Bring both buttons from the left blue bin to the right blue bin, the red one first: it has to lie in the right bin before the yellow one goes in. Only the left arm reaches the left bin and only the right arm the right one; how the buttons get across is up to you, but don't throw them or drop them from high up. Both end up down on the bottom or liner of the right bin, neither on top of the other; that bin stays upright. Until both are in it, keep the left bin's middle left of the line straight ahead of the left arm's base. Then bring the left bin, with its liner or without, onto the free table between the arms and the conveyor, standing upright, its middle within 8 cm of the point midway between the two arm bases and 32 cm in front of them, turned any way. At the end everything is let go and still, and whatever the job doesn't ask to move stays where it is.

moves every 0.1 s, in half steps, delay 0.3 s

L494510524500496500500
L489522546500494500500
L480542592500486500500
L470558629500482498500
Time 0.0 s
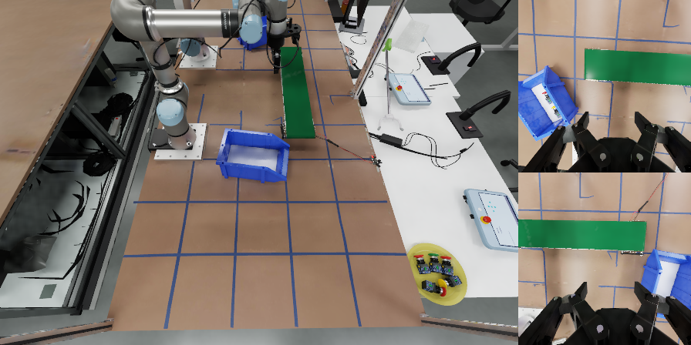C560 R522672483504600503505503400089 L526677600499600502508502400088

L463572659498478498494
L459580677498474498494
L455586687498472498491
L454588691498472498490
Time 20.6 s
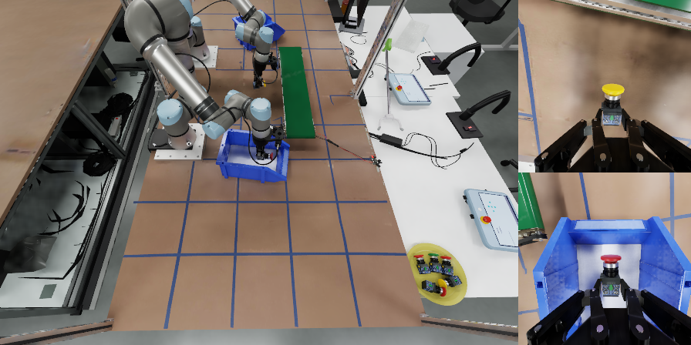C560 R505733402500600500486500401039 L499745542483598497520500402039

R498530500502500502531 L498510500500500500531
R498518500502500502531 L498506500500500500526
R498510500502500500531 L498504500500500500511
R498506500500500500529
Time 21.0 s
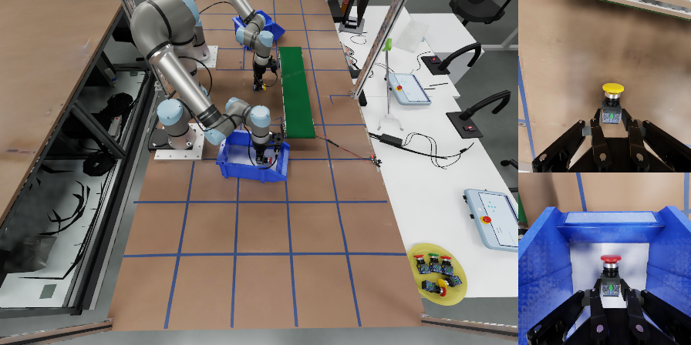C560 R504741402500600500486500401039 L499749543483598497520500402051

R498504500500500500512
R498504500
hold
hold
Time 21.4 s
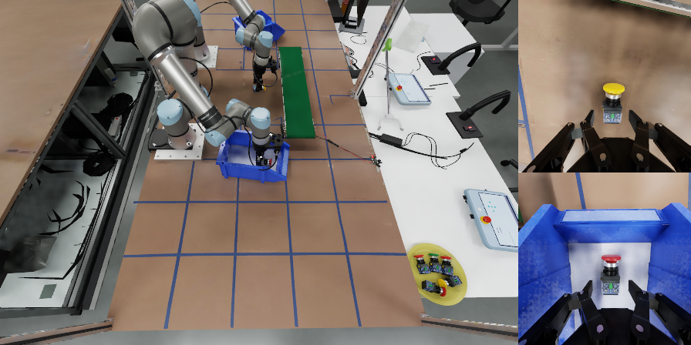C560 R504743402500600500486500401071 L498749543483598497520500402070

hold
hold
hold
R500472500 L502472502
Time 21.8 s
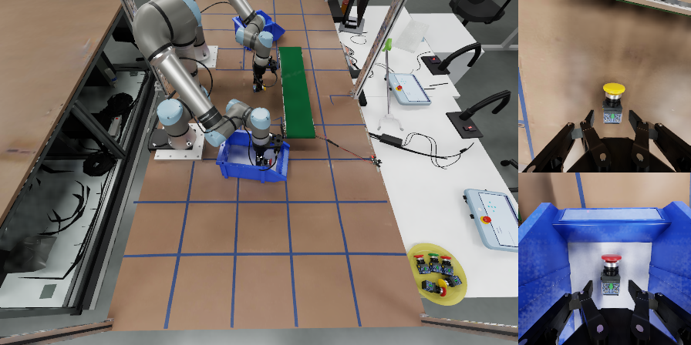C560 R504743402500600500486500401070 L498750543483598497520500402070

R500444500 L502446504
R500392508 L504398522
R502348514 L507360542
R501318538 L512344582500494496494
R499302562 L514340616502490494494
R496318604500496500500 L517358650502486492493
R495338640500492500500 L517376674504484492490
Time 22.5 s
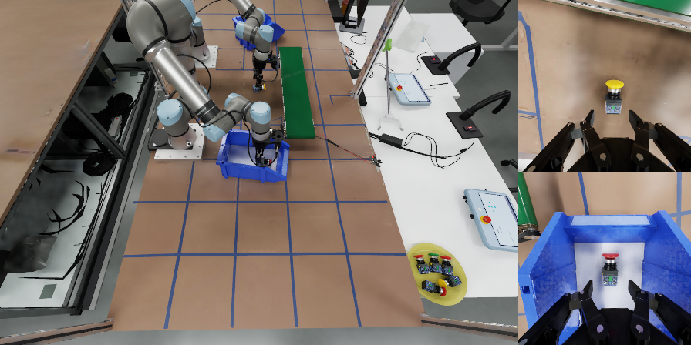C560 R504733403500600500486500401070 L498740545483598497520500402070

R491384676500488500500 L516402694504484492500
R490422700500484500500 L518420706504484492500
R490464714500482500500 L518438714504484492500
R488496722500482500500 L518448718504484492500
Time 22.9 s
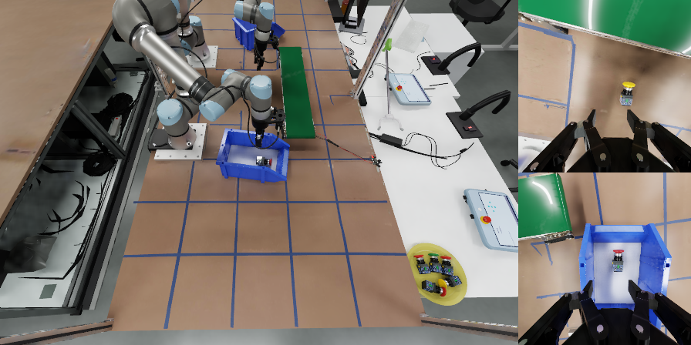C560 R504711413499600500487500401070 L501722561486599497524500403064

R488520724500482500500 L518456720504484490500
R486536726500484500500 L518460722504482490500
R488542726500484498500 L518462722504482490500
R488548726500484500500 L518462722504482492500
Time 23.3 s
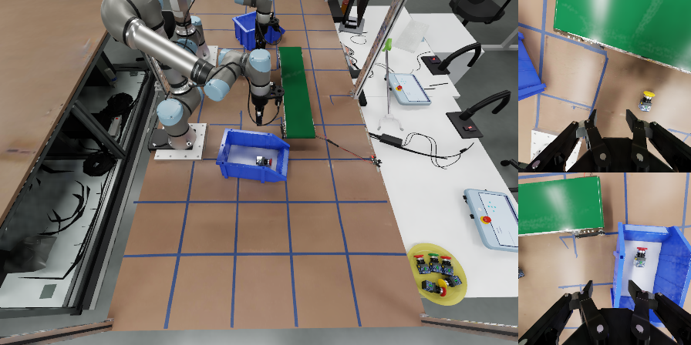C560 R503705438499600500494500400070 L503714586489599497531501405060

R488550726500484500500 L518464724504482492495
R488552726500484500500 L518464724504484492495
R488550728500484500500 L520462724504484492493
R490550728500484498500 L520462724504484490490
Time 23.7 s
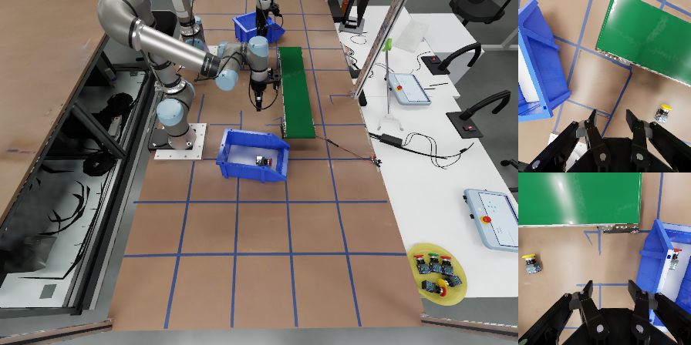C560 R502710465499600500501500400070 L506709612493600498538501407060

R488550728500484498500 L518478714504484490500
R488550728500484500500 L518496704504484490500
R488550728500486500500 L513522658502488494500
R488550728500486500500 L510542614502490496500
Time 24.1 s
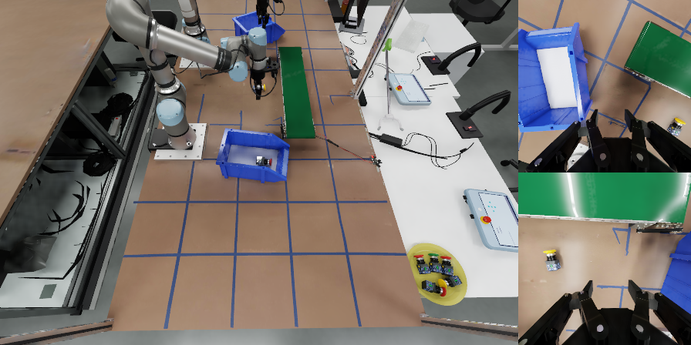C560 R501716492499600500508500400070 L508705639497600499544501410054

R490564718500486500500 L505540570500494498500
R490578706502486500500 L503530540
R491586658502488500500 L500520520
R492588614502492500500 L500510510
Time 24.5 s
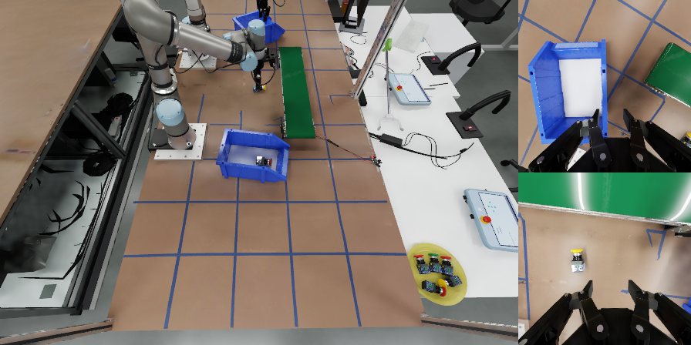C560 R500722519499600500514500401070 L510707659500600500549500413050

R493566570 L500506504
R497544540
R498524522
R500512512
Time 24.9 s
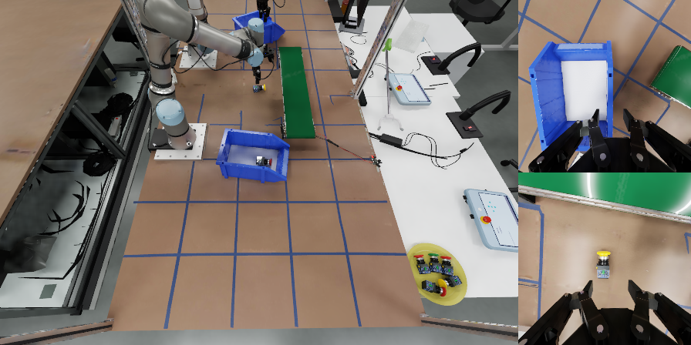C560 R499732539499600500519500402070 L510710662500600500550500413050

R500504508
R500502506
R500500504
hold
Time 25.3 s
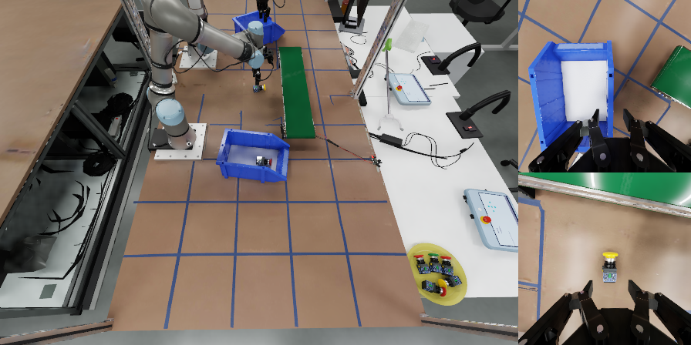C560 R499736542499600500519500402070 L510710662500600500550500413050

hold
hold
hold
hold
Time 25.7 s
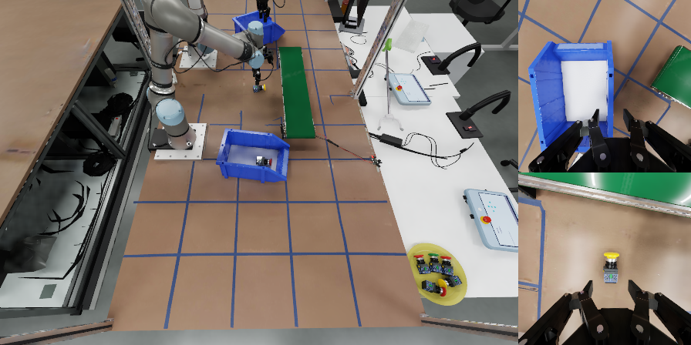C560 R499737543499600500519501402070 L510710662500600500550500413050

R500520496498504500500 L502520500
R502542494498506498500 L502542502
R502552492498508498500 L502550502
R502556492498506500500 L502550502
R500548494 L502542500
R500540494 L500534500
R500534494 L500530500
R500530496 L500528500
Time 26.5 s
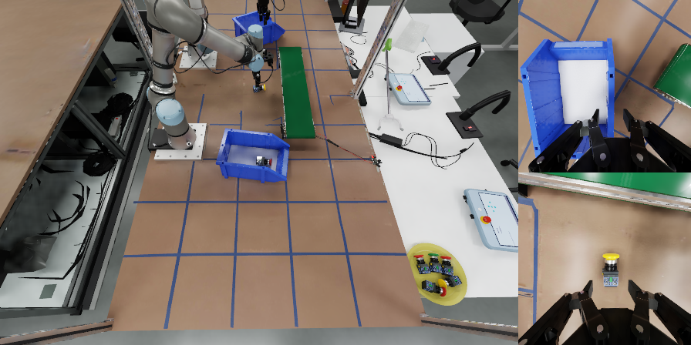C560 R499742542500600500517500401070 L511715663500600500550500413050

R500528496 L500526500
R500526498 L500526500
R500526498 L500526500
R500526498 L500526500
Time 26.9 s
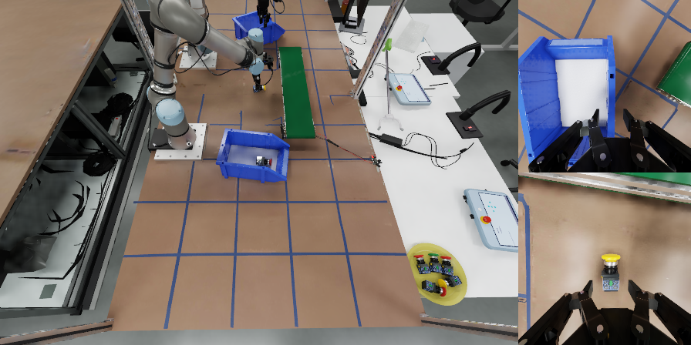C560 R499746542500600500516500401070 L511719663500600500550500413050

R500520496500502500460 L500522500500500500460
R500516496500502500460 L500516500500500500460
R500510496500502500460 L500510500500500500460
R498508498 L500506500
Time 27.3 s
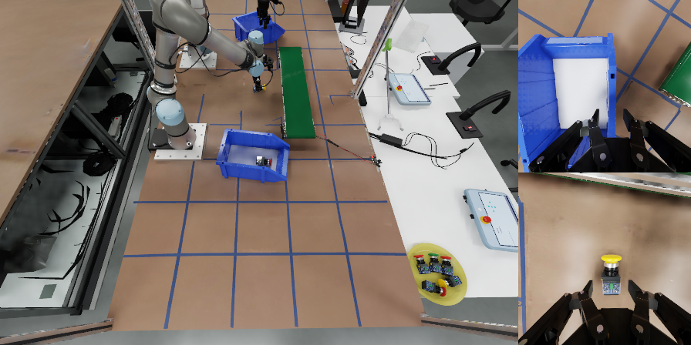C560 R499748542500600500516500401070 L511721663500600500550500413050

R498506498500500500460 L500504500500500500462
R498504498500500500460 L500502500500500500477
R498504498500500500460 L500502500500500500483
R498504498500500500460 L500502500500500500483
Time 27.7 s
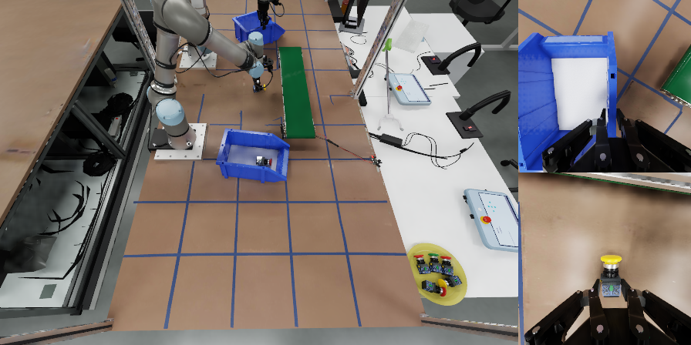C560 R499750542500600500516500401041 L511723663500600500550500413020

R498504498500500500460 L500502500500500500483
R498504498
R498504496
R498504496
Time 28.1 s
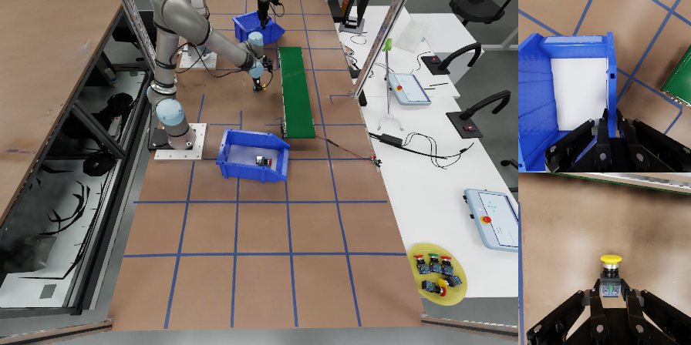C560 R500750542500600500516500401040 L511723663500600500550500413017

R498502496
R498502496
R498476492
R496452486
R491416448498502502490
R486388414500506500490
R482384368500508500490
R473392334500510500490
R468406311500512500490
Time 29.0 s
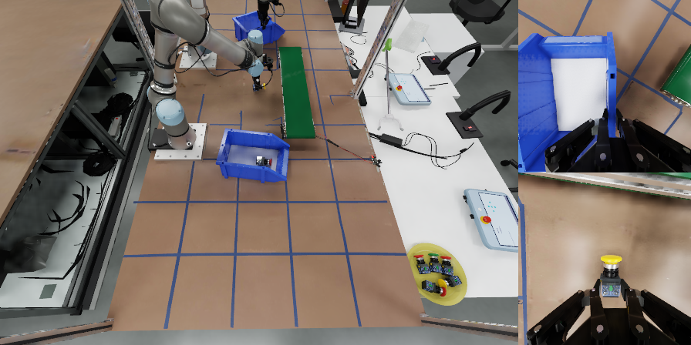C560 R499745540500600500516500401040 L511723663500600500550500413017

R466420297500514500490
R464430289500514500490
R462436285500514500490
R462438283500514500490
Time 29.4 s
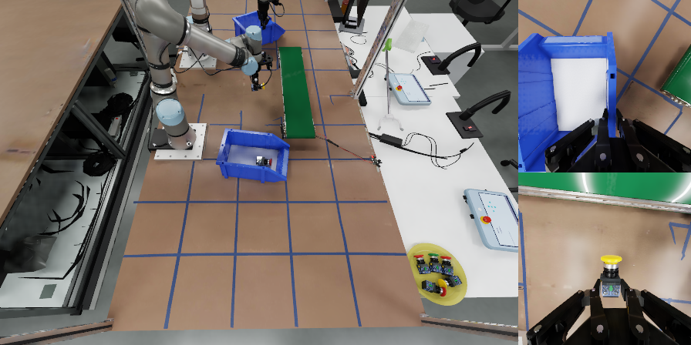C560 R497731522500600500512500401040 L511723663500600500550500413017

R460440283500514502490
R460440283500514502490
R460442283500514502490
R460442283500514500490
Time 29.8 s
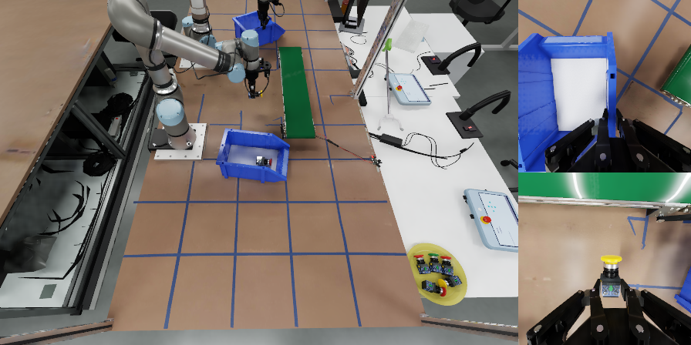C560 R494724500500600500506500400040 L511723663500600500550500413017

R460442283498514500490
R460442283498514500490
R460442283500512500490
R460448283500512500490
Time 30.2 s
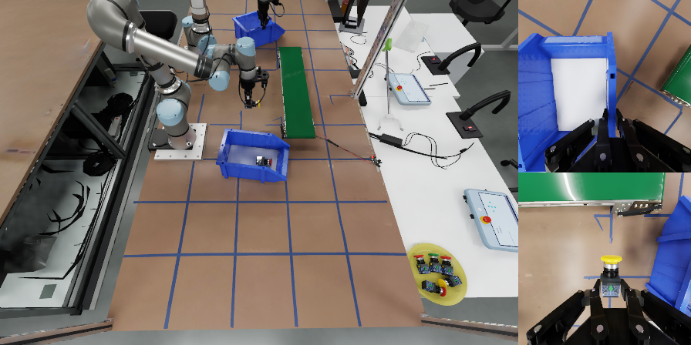C560 R489716470500600500500500400040 L511723663500600500550500413017

R460454281500512500490
R460474281500514500490
R462492279500516500490
R464536305500514500490
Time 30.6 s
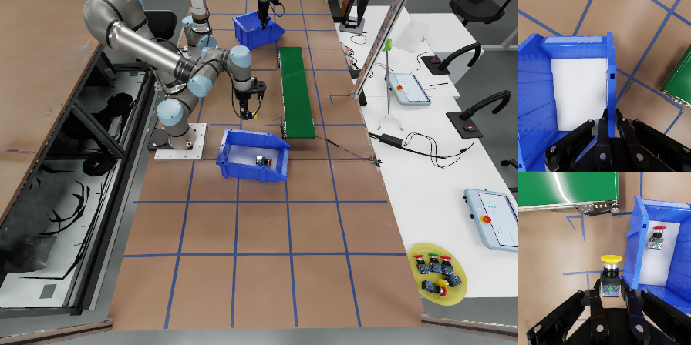C560 R485709444500600500495500400040 L511723663500600500550500413017

R469574333500512500490
R478594380500508500490
R483602424
R489578458
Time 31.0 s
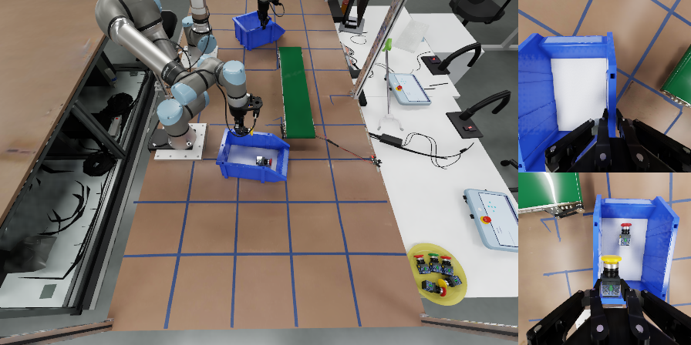C560 R481708418500600500489500401040 L511723663500600500550500413017

R494554480
R496530490
R498516496
R498508498
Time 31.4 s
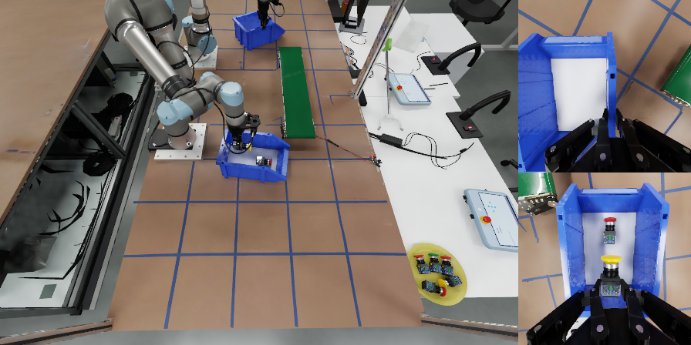C560 R479718407500600500486500401040 L511723663500600500550500413017

R498504500
hold
hold
hold
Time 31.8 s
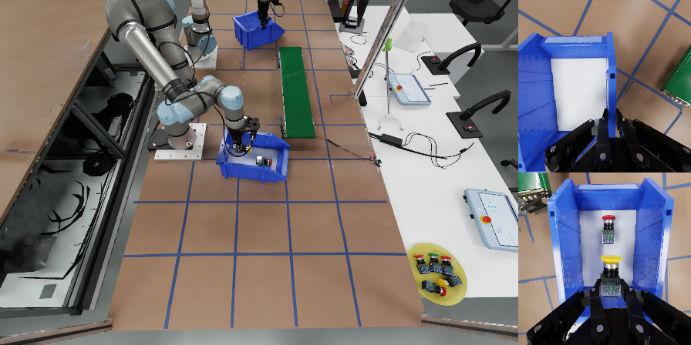C560 R479721406500600500486500401040 L511723663500600500550500413017

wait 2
R498524500
R498550500
R498584500
R498610502
R498608502
R498600502
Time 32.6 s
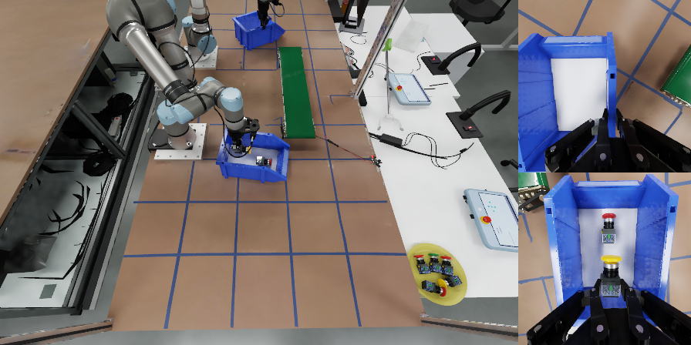C560 R479724406500600500486500401040 L511723663500600500550500413017

R498578502
R498562502
R500542502500500500531
R500526500500500500531
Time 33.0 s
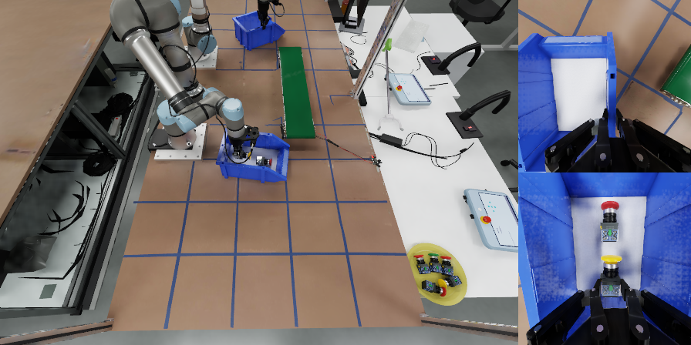C560 R478736406500600500486500401040 L511723663500600500550500413017

R500514500500500500531
R500508500500500500531
R500504500500500500529
R500502500500500500512
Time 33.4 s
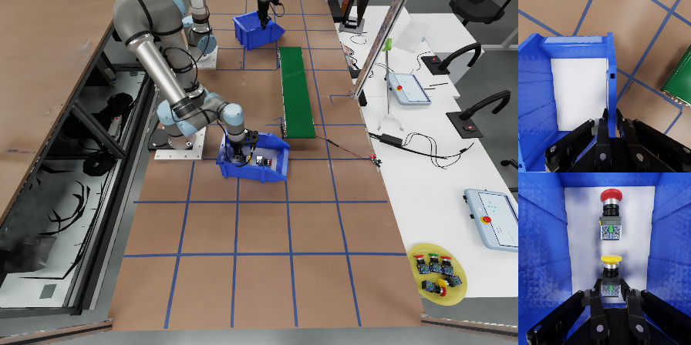C560 R478742406500600500486500401040 L511723663500600500550500413017

hold
hold
hold
R500478500 L496476498
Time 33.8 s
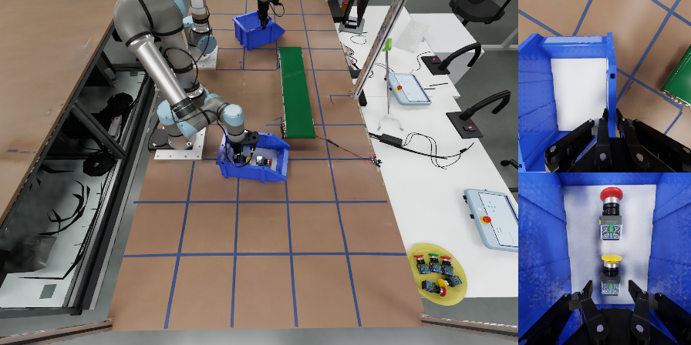C560 R478742406500600500486500401070 L511723663500600500550500413017

R500456500 L494450496
R500414500 L472428475500506500490
R502378500 L453410457500512500490
R502348500 L417426422500522500490
R500326500 L386446394500532500490
R500320502 L364470371500538500490
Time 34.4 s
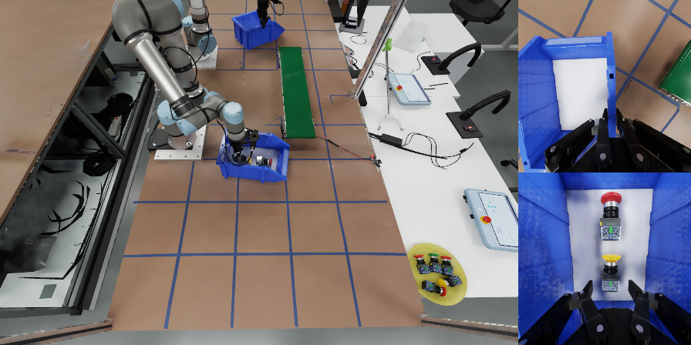C560 R478738406500600500486500401070 L510719662500600500550500413017

R498318502 L349484359502542500490
R498344502 L353492345502546500490
R498370502 L359498335500546500490
R498410502 L377500320500540500490
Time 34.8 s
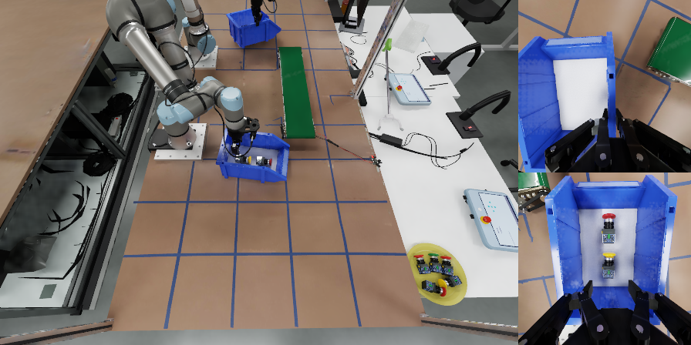C560 R479719406500600500486500401070 L498711650500600500539500408017

R498444502 L394500310500532500490
R500468500 L416500300500522500490
R500482500 L436500291500512498490
R500490500 L458500287500506498490
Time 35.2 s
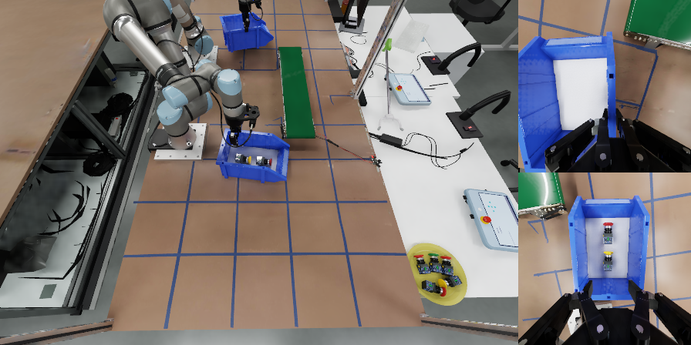C560 R478703406500600500486500401070 L481711630500600500522500402017

R500494500 L474500282
L488498280
L498496278
L504498278
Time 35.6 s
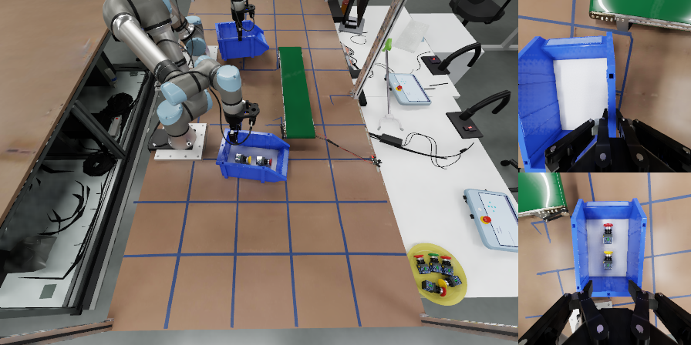C560 R478700406500600500486500401070 L473711605500600500515500401017

L506498276
L508498276
L508498274
L508498274
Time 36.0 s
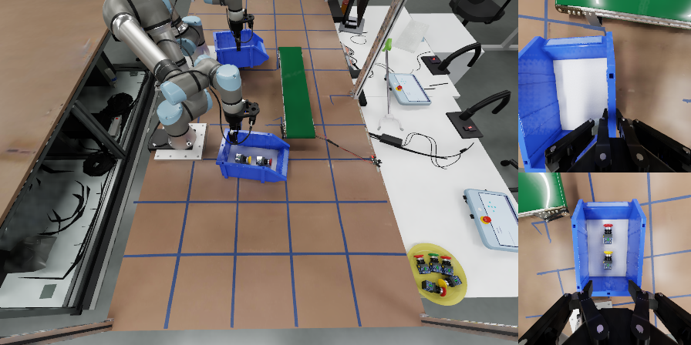C560 R478700406500600500486500401070 L472711579500600500515500401017

L508498274
L510500274
L510500274
L508516286
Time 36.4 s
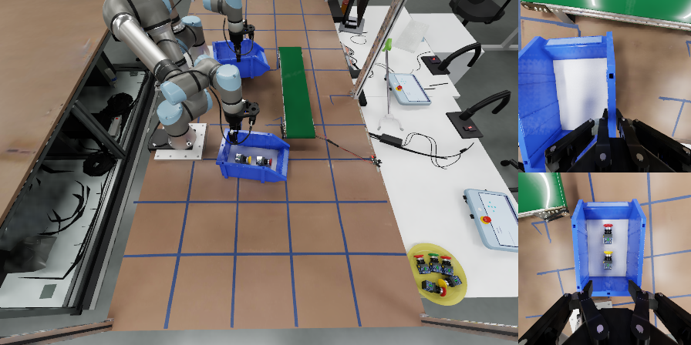C560 R478700406500600500486500401070 L474711553500600500515500401017

L508530296
L505550344
L504566386
L503562430
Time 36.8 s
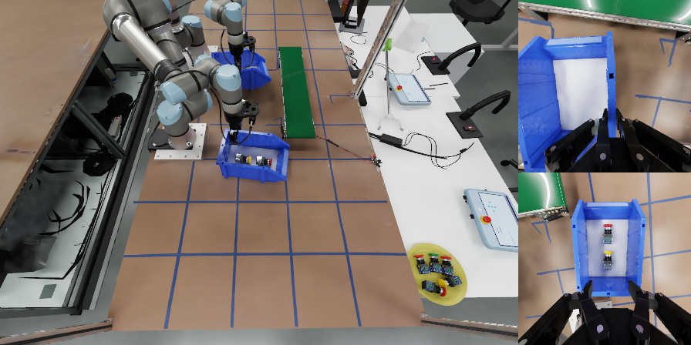C560 R478700406500600500486500401070 L475712526500600500515500401017

L501556462
L502538480500500500535
L502524490500500500535
L500514496500500500535
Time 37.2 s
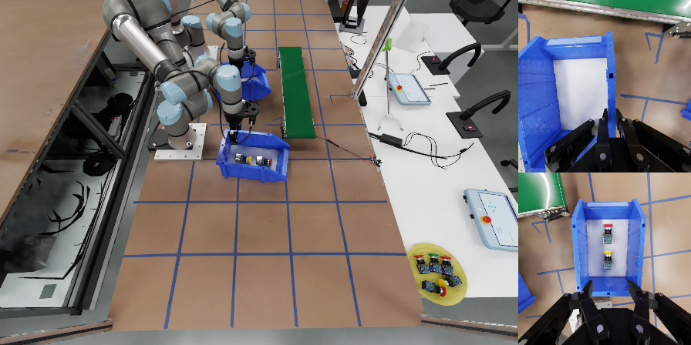C560 R478700406500600500486500401070 L475718511500600500515500401017

L500506498500500500535
L500502500500500500527
L500500500500500500512
hold
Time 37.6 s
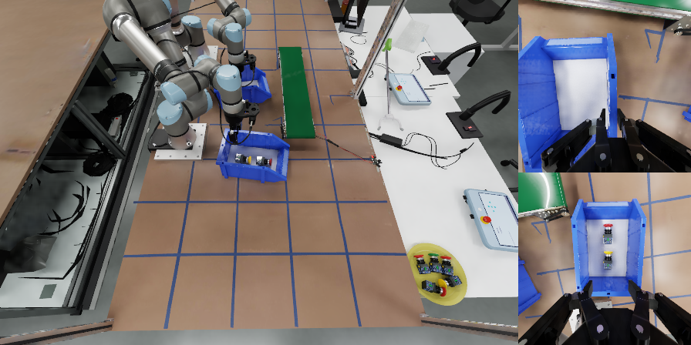C560 R478700406500600500486500401070 L476722509500600500515500401032

hold
L500476500
L500454500
L500412500
L502376500
L502372500
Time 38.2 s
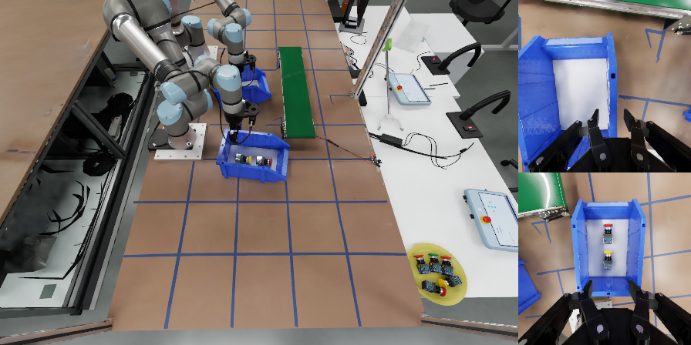C560 R478700406500600500486500401070 L476722509500600500515500401052

L500378500
L500412500
L500442500
L500466500
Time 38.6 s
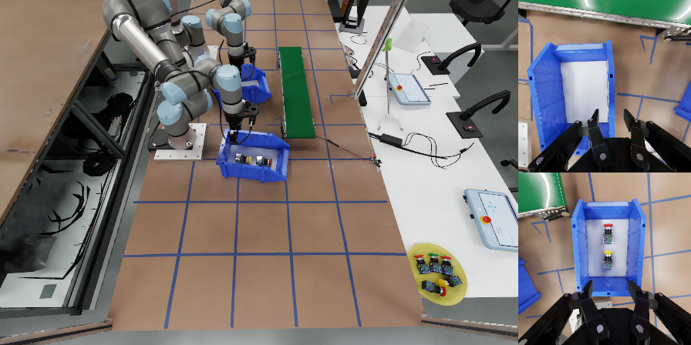C560 R478700406500600500486500401070 L476710509500600500515500401052

L500482500
L500488500
L500494500
hold
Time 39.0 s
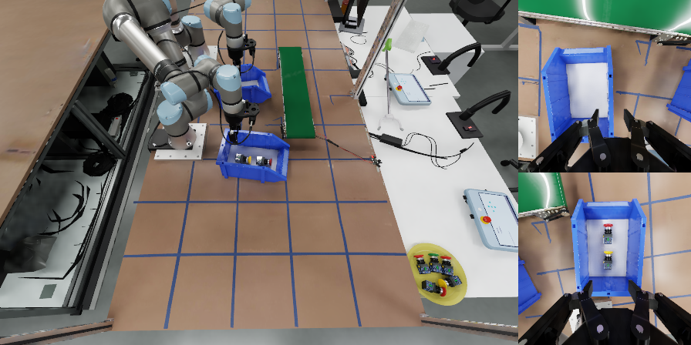C560 R478700406500600500486500401070 L476702509500600500515500401052

hold
hold
hold
hold
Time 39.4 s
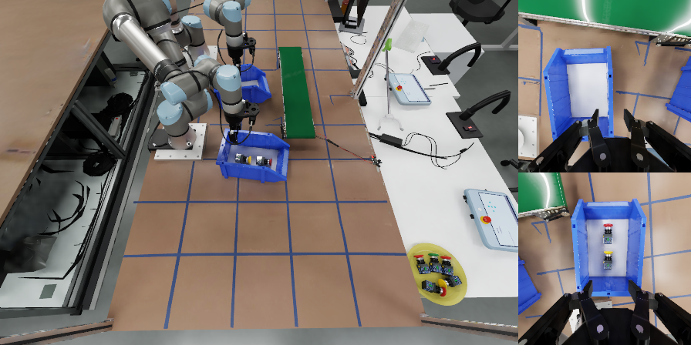C560 R478700406500600500486500401070 L476701509500600500515500401052

hold
hold
hold
hold
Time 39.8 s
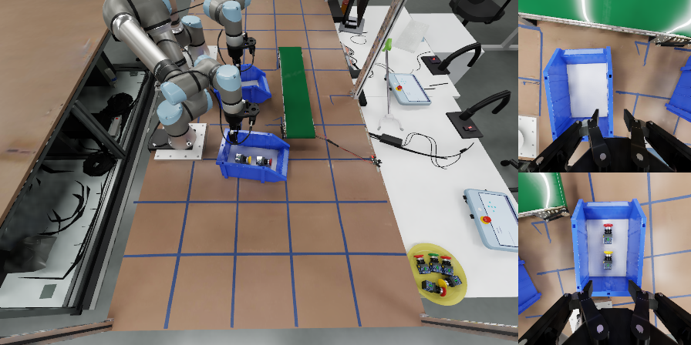C560 R478700406500600500486500401070 L476701509501600500515500401052

hold
hold
hold
hold
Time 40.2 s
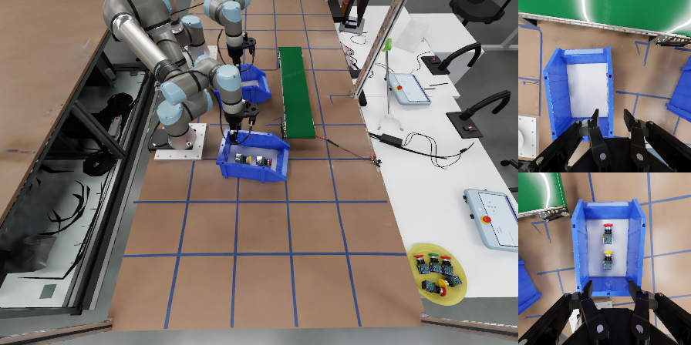C560 R478700406500600500486500401070 L476701509501600500515500401052

hold
hold
hold
hold
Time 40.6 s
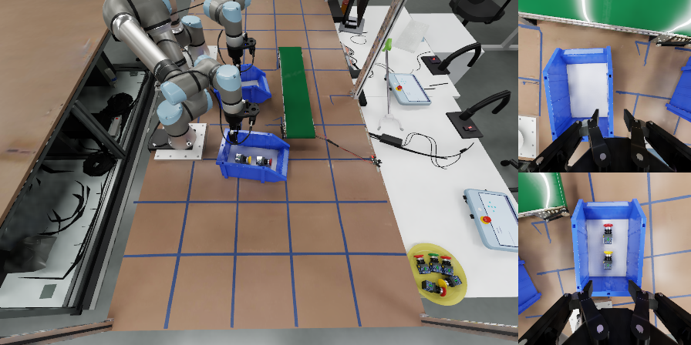C560 R478700406500600500486500401070 L476701509500600500515500401052

done
